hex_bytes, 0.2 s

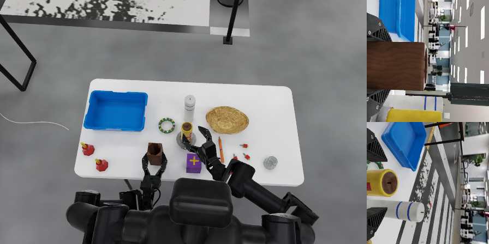R 52 1093 483, -45 33 83, 87 -2 48, 77. L -122 1206 415, 7 -1 100, 100 -1 -7, 65. Camera 1298, 1 90 44, 100 -1 0

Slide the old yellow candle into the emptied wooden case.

8017F97FE800800800474800800800800800800863
